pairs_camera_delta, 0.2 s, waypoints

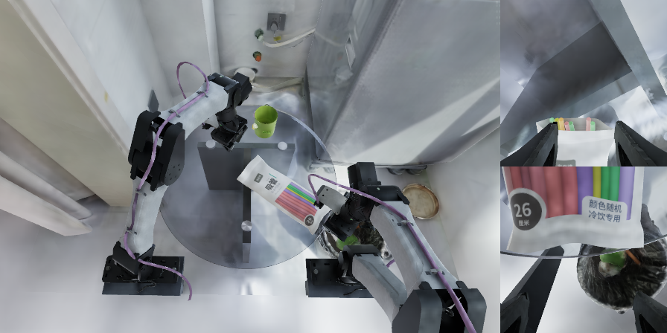R 248 153 812, -12 35 93, 63 -70 35, 71. L -57 -71 905, 6 51 86, 58 -72 39, 39. Camera 859, 2 -45 -89

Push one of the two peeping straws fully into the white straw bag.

R: position x=+0 y=+1 z=+0 rotation rx=-0.9 ry=-0.4 rz=-0.3 grip=-1 | L: position x=+1 y=-2 z=-5 rotation rx=+0.5 ry=+0.1 rz=+0.1 grip=+1
